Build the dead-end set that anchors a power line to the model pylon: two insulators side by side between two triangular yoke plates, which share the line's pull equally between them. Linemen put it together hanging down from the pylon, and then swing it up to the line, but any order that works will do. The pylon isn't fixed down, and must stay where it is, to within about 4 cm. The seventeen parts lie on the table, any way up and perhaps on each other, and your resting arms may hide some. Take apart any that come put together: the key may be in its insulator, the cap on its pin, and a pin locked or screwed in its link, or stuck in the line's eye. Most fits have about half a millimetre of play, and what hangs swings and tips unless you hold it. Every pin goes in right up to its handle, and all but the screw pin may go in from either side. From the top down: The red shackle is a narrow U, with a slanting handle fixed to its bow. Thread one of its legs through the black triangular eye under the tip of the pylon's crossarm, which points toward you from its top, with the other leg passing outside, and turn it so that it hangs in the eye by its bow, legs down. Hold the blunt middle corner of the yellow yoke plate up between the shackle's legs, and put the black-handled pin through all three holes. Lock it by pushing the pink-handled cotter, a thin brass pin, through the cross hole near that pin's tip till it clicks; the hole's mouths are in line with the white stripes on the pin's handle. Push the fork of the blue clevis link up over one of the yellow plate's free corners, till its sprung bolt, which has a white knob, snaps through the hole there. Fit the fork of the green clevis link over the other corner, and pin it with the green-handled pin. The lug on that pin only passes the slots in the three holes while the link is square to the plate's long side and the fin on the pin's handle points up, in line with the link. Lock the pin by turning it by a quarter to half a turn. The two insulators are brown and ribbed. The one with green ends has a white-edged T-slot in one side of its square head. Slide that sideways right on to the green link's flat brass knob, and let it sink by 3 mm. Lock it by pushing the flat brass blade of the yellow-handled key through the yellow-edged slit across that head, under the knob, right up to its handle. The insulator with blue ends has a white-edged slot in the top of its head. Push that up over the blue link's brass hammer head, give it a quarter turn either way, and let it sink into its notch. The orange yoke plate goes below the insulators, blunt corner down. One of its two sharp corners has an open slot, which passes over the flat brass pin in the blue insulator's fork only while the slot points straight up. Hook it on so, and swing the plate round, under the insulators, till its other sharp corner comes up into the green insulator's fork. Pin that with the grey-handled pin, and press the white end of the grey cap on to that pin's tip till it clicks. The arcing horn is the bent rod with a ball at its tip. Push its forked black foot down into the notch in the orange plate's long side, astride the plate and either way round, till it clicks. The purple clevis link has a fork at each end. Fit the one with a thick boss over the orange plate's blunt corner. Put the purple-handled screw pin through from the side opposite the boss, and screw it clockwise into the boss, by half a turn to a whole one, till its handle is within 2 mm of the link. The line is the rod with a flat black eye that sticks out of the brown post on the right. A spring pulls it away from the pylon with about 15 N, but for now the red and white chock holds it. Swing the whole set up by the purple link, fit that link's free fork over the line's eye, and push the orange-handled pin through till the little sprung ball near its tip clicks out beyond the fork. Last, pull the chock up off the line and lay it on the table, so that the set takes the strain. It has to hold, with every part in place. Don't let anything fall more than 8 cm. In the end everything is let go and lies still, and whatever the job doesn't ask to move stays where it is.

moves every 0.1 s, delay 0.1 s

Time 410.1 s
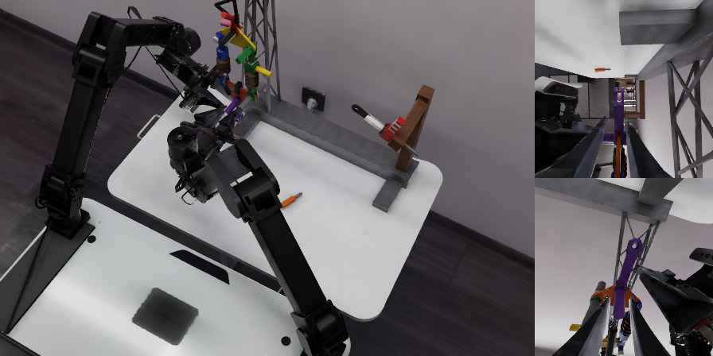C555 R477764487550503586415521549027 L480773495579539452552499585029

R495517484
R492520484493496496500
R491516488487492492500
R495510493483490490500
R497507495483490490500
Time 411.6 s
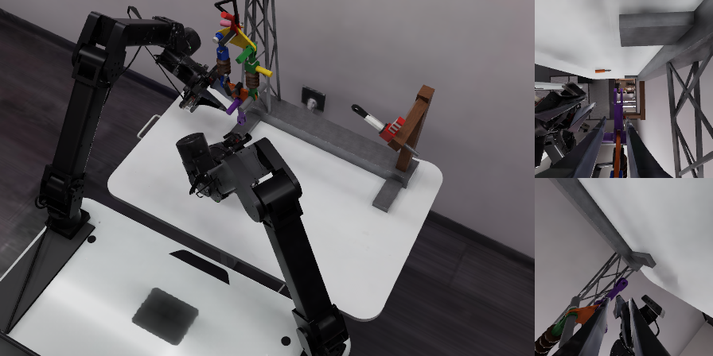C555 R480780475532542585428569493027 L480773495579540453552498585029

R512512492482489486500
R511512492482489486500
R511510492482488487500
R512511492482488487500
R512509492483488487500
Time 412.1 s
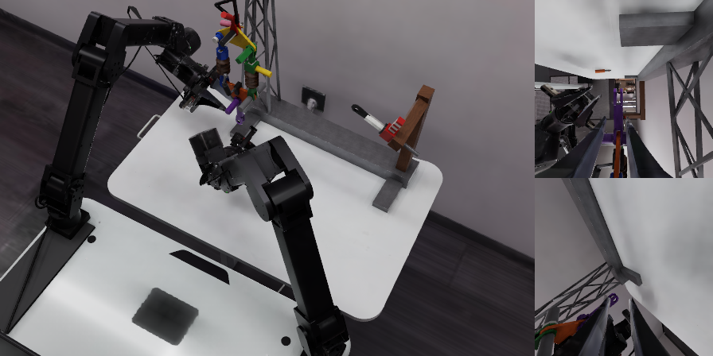C555 R486785471529558576445575464027 L480773495579540453552498585029

R512509492483487488500
R512508491483486488500
R513508491483486489500
R513507491483485489500
R512507491483485490500
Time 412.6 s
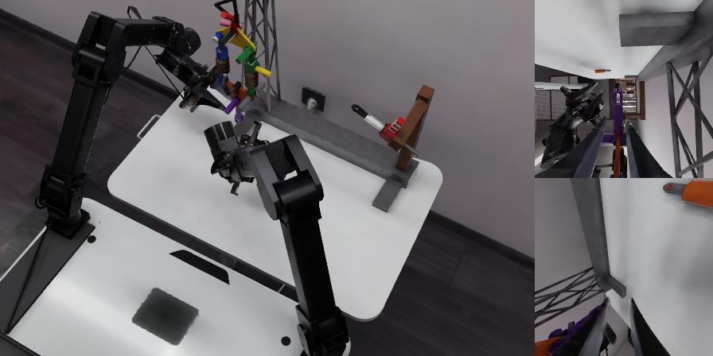C555 R493789467525573564469569434027 L480773495579540453552498585029

R512507490483484491500
R512507490483484491500
R512506489483483492500
R511505489483483493500
R511505488483482494500
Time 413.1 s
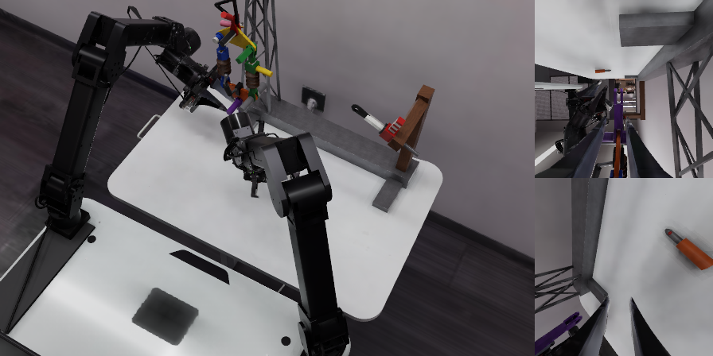C555 R499791463520584550493552415027 L480773495579540453552498585029

R511505488484482494500
R512505487484481495500
R511504487484481496500
R510504486484481498500
R510505485484481499500
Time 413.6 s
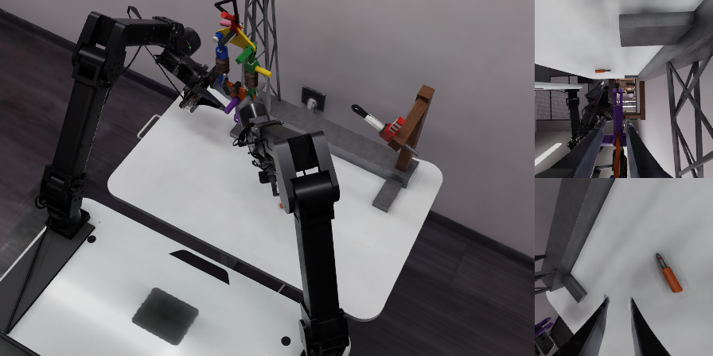C555 R505791459513593535519532407027 L480773495579540453552498585029

R510506483483480500500
R510506482483480500500
R509506481483481501500
R508506480483481503500
R507505480483483504500
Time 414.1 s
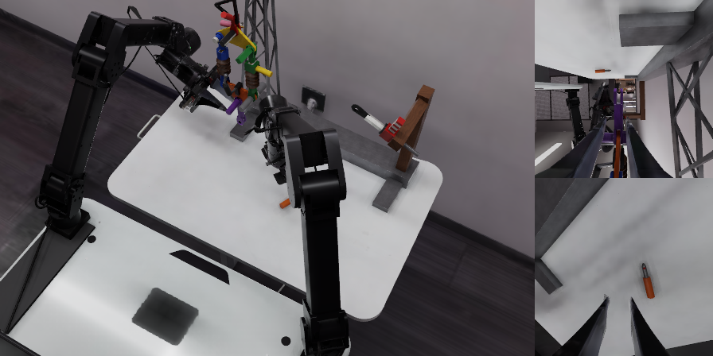C555 R509791454505598518542514410027 L480773495579540453552498585029

R505504480485485505500
R504503482487488504500
R502502484489490504500
R502502485490492504500
R502502485490493504500
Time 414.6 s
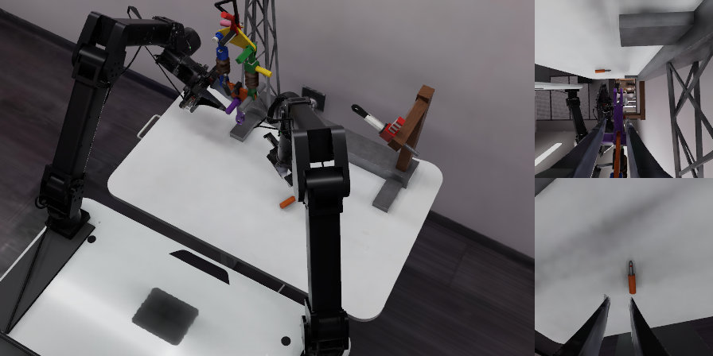C555 R512791449496600501557503418027 L480773495579540453552498585029

R502502485490494504500
R501502486491494504500
R500502489494496503500
R500502492496498502500
R499501494497499501500
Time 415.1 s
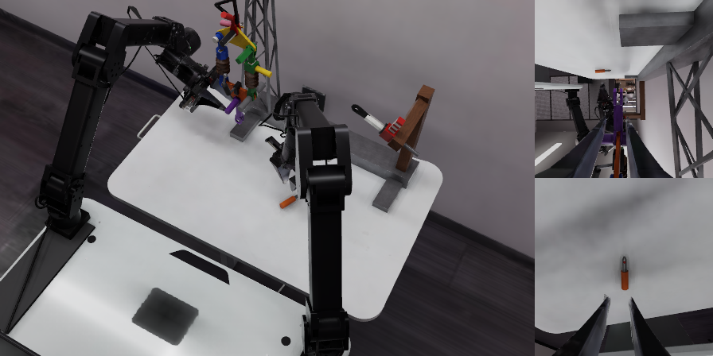C555 R513791447492599493563500422027 L480773495579540453552498585029

R500502494497500500500
R499502494497500500500
R499502495
R499501496
R499500497
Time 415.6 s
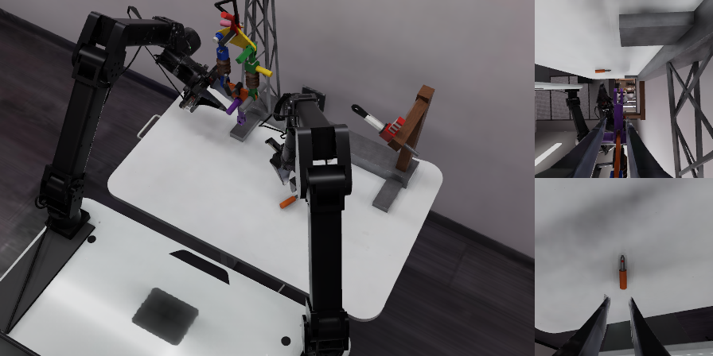C555 R514791446492599491563498423027 L480773495579540453552498585029

R499500499
hold
hold
hold
hold
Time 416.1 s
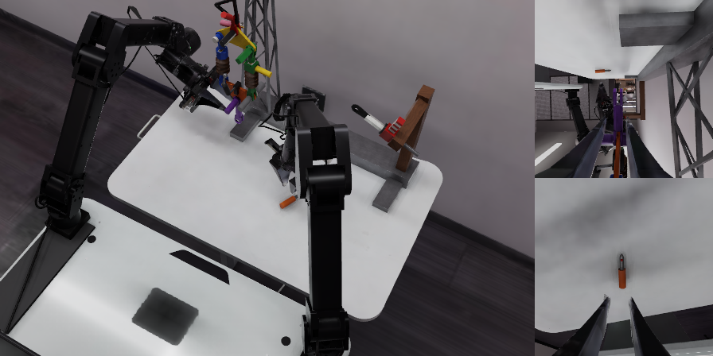C555 R513791445491599490563498423027 L480773495579540453552498585029

hold
hold
hold
hold
hold
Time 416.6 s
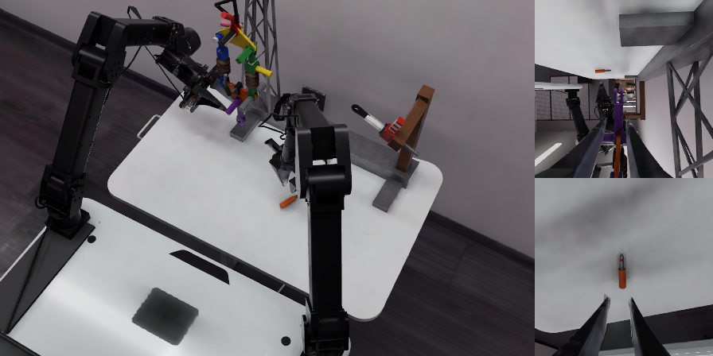C555 R513791445491599490563498423027 L480773495579540453552498585029

hold
hold
hold
hold
hold
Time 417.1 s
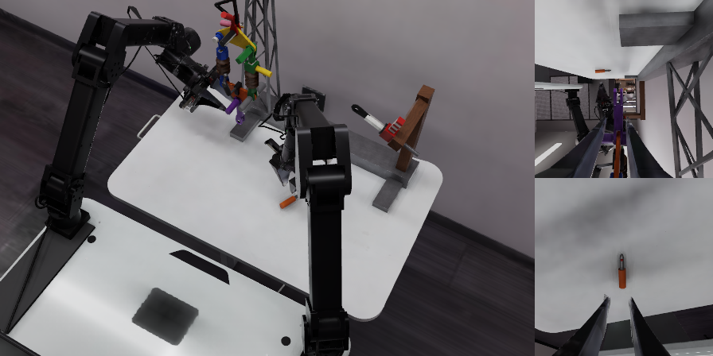C555 R513791445491599490564498423027 L480773495579540453552498585029

hold
hold
hold
hold
hold
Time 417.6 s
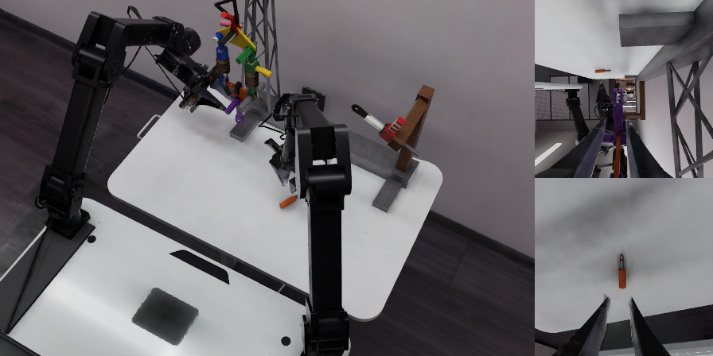C555 R513791445491599490564498423027 L480773495579540453552498585029

hold
hold
hold
hold
hold
